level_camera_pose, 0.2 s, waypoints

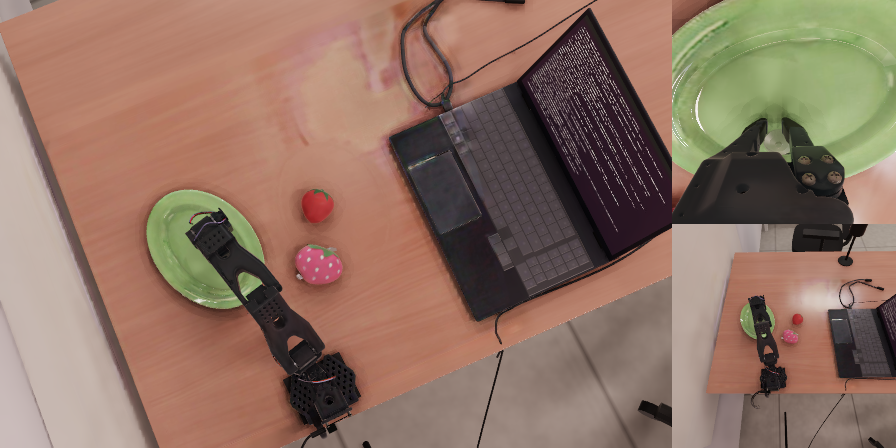R -196 1571 305, -1 100 0, -52 0 85, 11. Camera 1587, 0 98 21, 100 0 0
R451893326499600500448500585011

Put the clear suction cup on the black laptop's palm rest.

R451894326498600502448498585011
